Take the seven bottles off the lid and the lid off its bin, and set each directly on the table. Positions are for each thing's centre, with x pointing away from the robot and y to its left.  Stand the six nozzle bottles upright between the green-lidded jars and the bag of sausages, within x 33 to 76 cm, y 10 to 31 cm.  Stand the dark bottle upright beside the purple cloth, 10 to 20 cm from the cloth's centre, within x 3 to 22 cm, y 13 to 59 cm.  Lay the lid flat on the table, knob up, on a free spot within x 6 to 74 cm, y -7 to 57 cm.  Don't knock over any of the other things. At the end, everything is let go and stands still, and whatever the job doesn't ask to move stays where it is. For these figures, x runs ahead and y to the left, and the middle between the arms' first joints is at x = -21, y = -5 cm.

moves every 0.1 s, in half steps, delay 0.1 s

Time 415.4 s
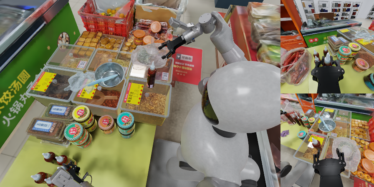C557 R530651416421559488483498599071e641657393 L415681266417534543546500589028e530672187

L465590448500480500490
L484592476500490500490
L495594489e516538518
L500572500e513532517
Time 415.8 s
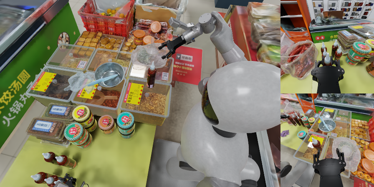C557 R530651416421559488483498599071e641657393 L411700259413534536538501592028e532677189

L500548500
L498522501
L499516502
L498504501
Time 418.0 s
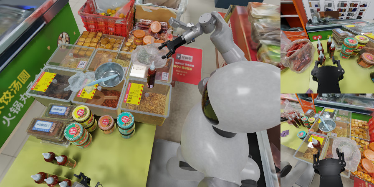C557 R530651416421559488483498599071e641657393 L429692264417534544547500588041e542671181

L575424594500528500500e493504504
L573420595499528502500e485518513
L574420599502530501500
L574422599502530501500
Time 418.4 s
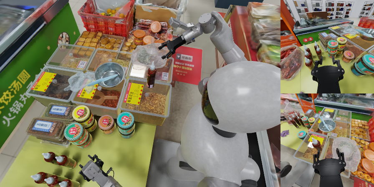C557 R530651416421559488483498599071e641657393 L445678284429536560564500577041e538671183

L576430604501528504500
L578436606501528504500
L583442608502530501500
L583446608502530501500e432534571
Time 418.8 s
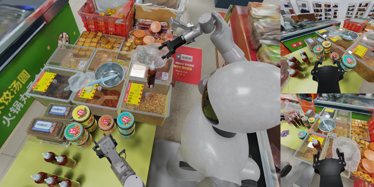C557 R530651416421559488483498599071e641657393 L461666305442535574579500562041e528676192

L584456612501530502500
L587462614501530502500
L589470613502532501500
L589476613502532501500e434492579
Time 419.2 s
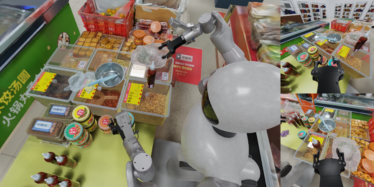C557 R530651416421559488483498599071e641657393 L479659327460535585590500543041e515681208

L586486612501528502500e437482580
L586488612499528502500
L591490614500530500500
L589490613500530500500
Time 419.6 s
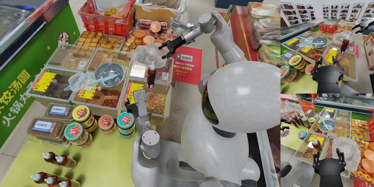C557 R530651416421559488483498599071e641657393 L498656353480534592598500522041e503678228

L589492613500528500500e458464594
L589492613500528500500e461454591
L569498604499526502500
L555502598499524502500
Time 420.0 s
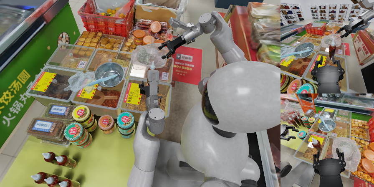C557 R530651416421559488483498599071e641657393 L513655372496534594600500504041e498673244

L528506571498516501500
L512506546498510501500
L498504521e490476507
L500502506e491482497
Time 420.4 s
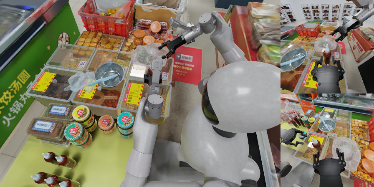C557 R530651416421559488483498599071e641657393 L518656383504534594600500496041e496669253

L496504499
L496504499
hold
hold
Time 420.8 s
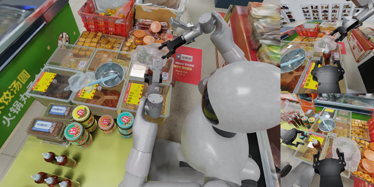C557 R530651416421559488483498599071e641657393 L517656383504535594600500496041e495667254

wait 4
L501502510
L500504521
L503506537
L506508546
L507508550
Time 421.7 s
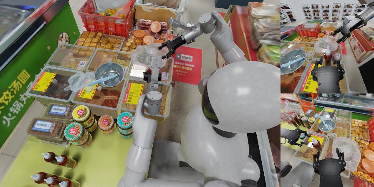C557 R530651416421559488483498599071e641657393 L516657389503535594600500497041e495666257

L507508550e500476535
L506506540e497474526
L505506530
L505502517500502500473
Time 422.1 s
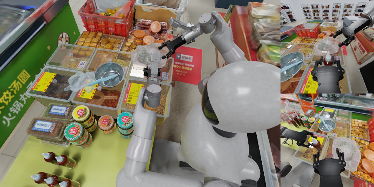C557 R530651416421559488483498599071e641657393 L517659397503535594600500496041e495663263

L506500506502502499473
L504500501502502499482
L504500501500500500489
L502498499500500500489
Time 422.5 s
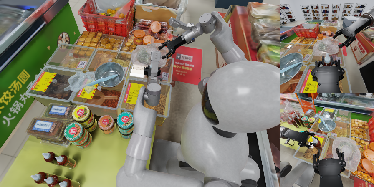C557 R530651416421559488483498599071e641657393 L517659398504534594600500496027e495662264

L504498499500500500489
hold
hold
hold
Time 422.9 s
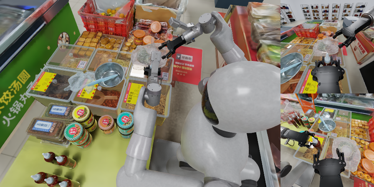C557 R530651416421559488483498599071e641657393 L517659398504534594600500496027e495662264

hold
L499486498
L501472496
L497444490
L495422485e484456496
L473436466504494501490e482466474
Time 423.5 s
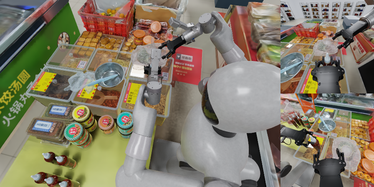C557 R530651416421559488483498599071e641657393 L517652396505536593600499495027e494660262

L451462448503486503490
L426484422501478502490
L418488408502476501490
L406492399502474501490
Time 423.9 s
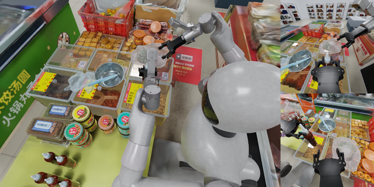C557 R530651416421559488483498599071e641657393 L505648382492535593600500508027e492659252

L405494395502474499490
L407492394502474499490
L405492395502474501490
L405492395502474501490
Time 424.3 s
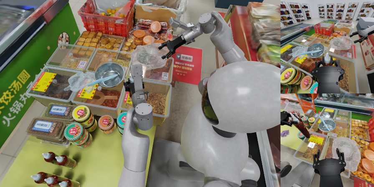C557 R530651416421559488483498599071e641657393 L486647361476535590597500526027e493662233

L405494393502472499490
L407494394501472502490
L407494394501474502490
L407494393502474501490
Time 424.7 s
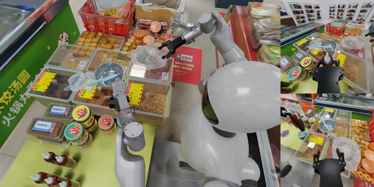C557 R530651416421559488483498599071e641657393 L468648339460535584590500543027e499662215

L404494391502472501490
L407498393501472502490
L407500394501472502490
L405516395502472499490
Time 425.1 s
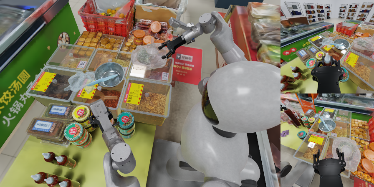C557 R530651416421559488483498599071e641657393 L449648318444535575580500559027e506661202

L408530396502470499490e542514460
L415558405500470500490e543524468
L422572415502472499490
L431594425500472500490
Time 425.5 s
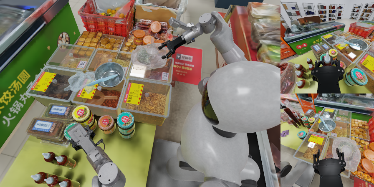C557 R530651416421559488483498599071e641657393 L432658299430534563567500574027e514664194

L438606433500472500490
L445616442499474498490
L445616442499474498490e523546508
L460608458499480498490e523548514
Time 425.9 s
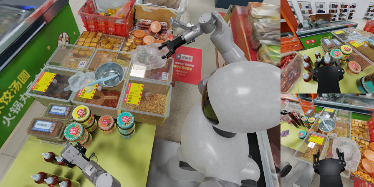C557 R530651416421559488483498599071e641657393 L419681286419534548551501586027e520670192

L475600474501486498490
L486592488502494499490
L494592495
L500570500
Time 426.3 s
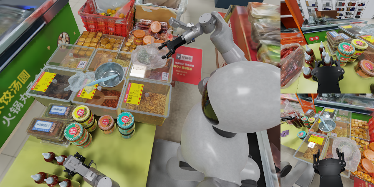C557 R530651416421559488483498599071e641657393 L416700283417535543546500589027e523676194

L500548500
L498524501
L498516501e507516508
L499502502e506512506
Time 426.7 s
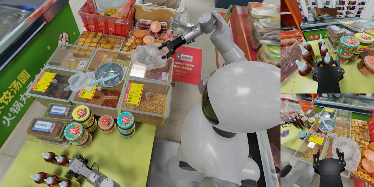C557 R530651416421559488483498599071e641657393 L416708283417535543546501589027e524679195

hold
hold
hold
L498500501500500500516
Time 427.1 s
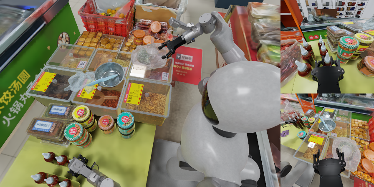C557 R530651416421559488483498599071e641657393 L416708283417535543546500589027e525680196

L498500501500500500516
L500500500500500500512
hold
hold
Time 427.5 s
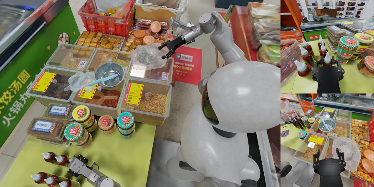C557 R530651416421559488483498599071e641657393 L416708283417535543546500589041e525680196

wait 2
L509492495
L518484490
L539468478
L558456470
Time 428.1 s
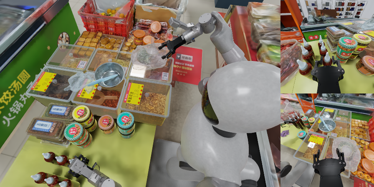C557 R530651416421559488483498599071e641657393 L420704281417535544546500589041e527677192

L571448493496508499500
L576448517493516496500
L580440544490524495500
L585434560486528496500e496484493
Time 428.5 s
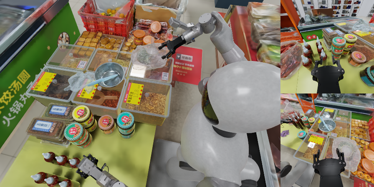C557 R530651416421559488483498599071e641657393 L435694284423540550555502583041e530671186

L587428574486532496500e483498507
L588428578490532495500
L588436584490532495500
L589446586488534495500
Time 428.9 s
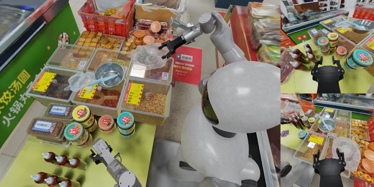C557 R530651416421559488483498599071e641657393 L454682298438550561573506569041e525670189

L589460594488534495505
L587472599488534495505
L586488605488534493500
L583500607488534495500e423488584
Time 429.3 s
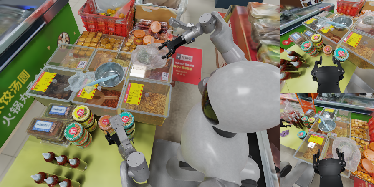C557 R530651416421559488483498599071e641657393 L472678318457559569587507548045e512672203

L581512607488534493500e429476584
L577518602486532494500
L578520606486532494500
L581520607488532493500
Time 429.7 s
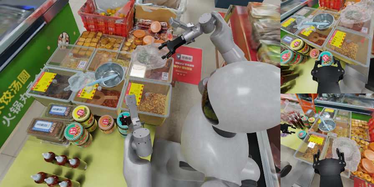C557 R530651416421559488483498599071e641657393 L489681339477567570596506526045e500669222

L580522605488532493500e456456603
L581524603486532494500e462446602
L567520588486528496500
L562518579488524495500
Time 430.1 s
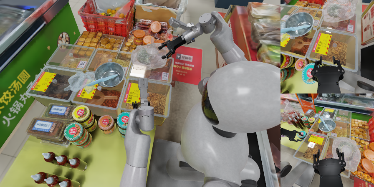C557 R530651416421559488483498599071e641657393 L505685359496574567600502504045e493663241

L540512555493516496500e488458556
L525508534496510499500e488452531
L504504513
L504502505
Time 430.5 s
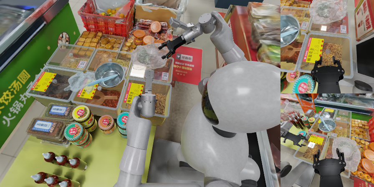C557 R530651416421559488483498599071e641657393 L511687367503577564600500496045e491657251

hold
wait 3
L500510508
L501518516
L505528524e495478512
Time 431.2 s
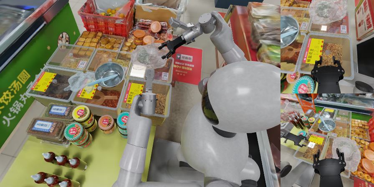C557 R530651416421559488483498599071e641657393 L510688369502577564600501496045e491656253

L504534528e494468514
L500536527
L501534529
L504530526e500478521
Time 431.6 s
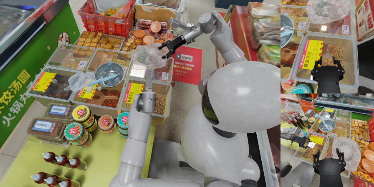C557 R530651416421559488483498599071e641657393 L511695375502576564600501496045e491653256

L504526520e496472516
L498514507499500502466
L501506502500500500466
L500500500500500500477
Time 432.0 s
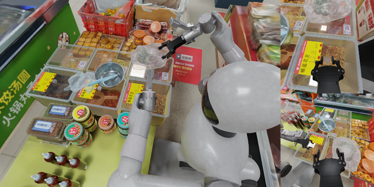C557 R530651416421559488483498599071e641657393 L511698378502577564600500496027e491650259

L500500500500500500485
L500500500500500500485
L500500500500500500485
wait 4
L500486500
L500472500
L498442499
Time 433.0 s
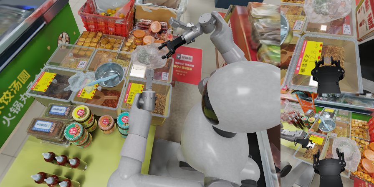C557 R530651416421559488483498599071e641657393 L512697377503577563600500496027e490648258

L494418495e492432494
L485430471e488430466
L467456445
L456484411
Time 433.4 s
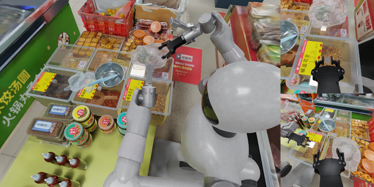C557 R530651416421559488483498599071e641657393 L509685371503577564600500496027e489640251

L451492387500502500490
L443494375e508480362
L443494373e522476359
L440496372
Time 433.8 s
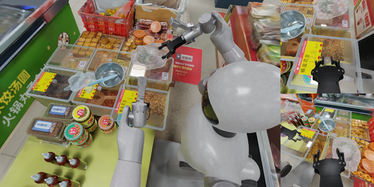C557 R530651416421559488483498599071e641657393 L499684347504577564600500494027e491637228

L442498371500500500490
L444498373
L442496371
L442496371
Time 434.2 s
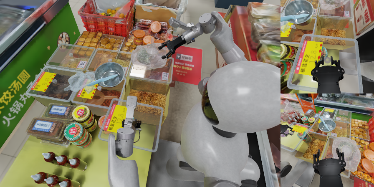C557 R530651416421559488483498599071e641657393 L488684321505577563600499493027e501635203

L442496371502498501490
L443502375e573514425
L441508374500498500490e567520440
L455534401
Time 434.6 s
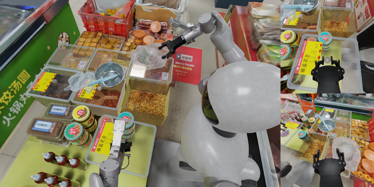C557 R530651416421559488483498599071e641657393 L478685296506577564600500491027e514635188

L462558424
L484592455
L491610478
L503622497
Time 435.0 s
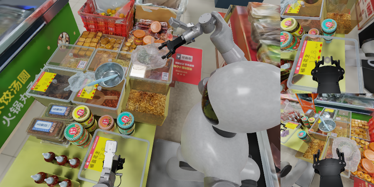C557 R530651416421559488483498599071e641657393 L472701285504577564600501492027e519640184

L504622505
L507622508e484552517
L506622506e485560519
L507614508
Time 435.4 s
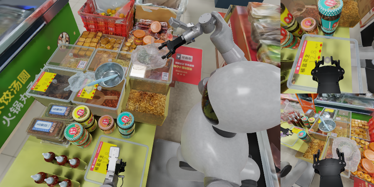C557 R530651416421559488483498599071e641657393 L472726286504577564600501492027e516647187

L507606508
L506578505
L505554503
L501530504
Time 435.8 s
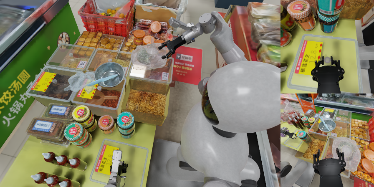C557 R530651416421559488483498599071e641657393 L473742287505577564600500493027e514655190

L501520502
L501510502
L500504500e504510501
hold
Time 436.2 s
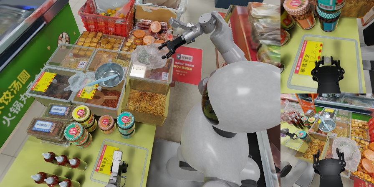C557 R530651416421559488483498599071e641657393 L473744288505577564600500492028e513656191

hold
L499502498500500500523
L499502498500500500523
L500502500500500500519
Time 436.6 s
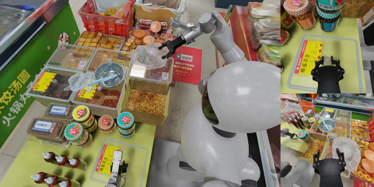C557 R530651416421559488483498599071e641657393 L473745288505577564600500493045e514657191

L502500499500502500505
L500500500
hold
hold
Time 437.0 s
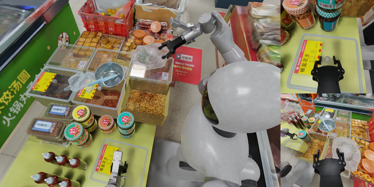C557 R530651416421559488483498599071e641657393 L473745288505577564600500492049e514657191

L500490500
L501480498
L498454492
L497432490
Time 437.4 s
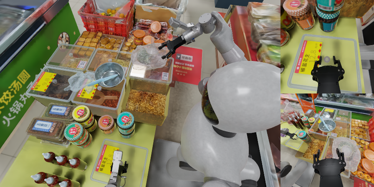C557 R530651416421559488483498599071e641657393 L473741287506577564600499491049e515655190

L494408487
L495394485
L492402486
L494416487e523484480
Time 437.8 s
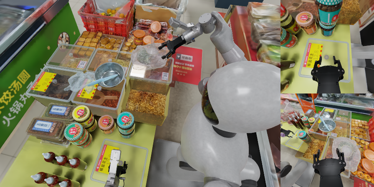C557 R530651416421559488483498599071e641657393 L473721284506577564600499492049e519649185

L495442491e517494487
L496464495
L501486498
L499492498
